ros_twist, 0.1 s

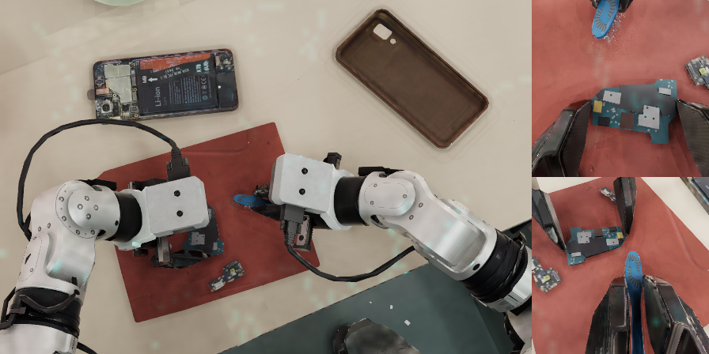R 288 -27 35, 43 72 -55, 86 -52 -2, 11. L 292 45 14, -19 -62 -76, -96 26 3, 58. Camera 86 49 933, 24 -10 -97, -37 -93 0

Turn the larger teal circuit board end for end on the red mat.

right_twist: {linear: {x: 0.000, y: 0.000, z: 0.000}, angular: {x: 0.00, y: 0.00, z: 0.00}}
right_gripper: {position: 0.000}
left_twist: {linear: {x: 0.000, y: -0.002, z: 0.007}, angular: {x: 0.00, y: 0.00, z: 0.00}}
left_gripper: {position: 0.049}
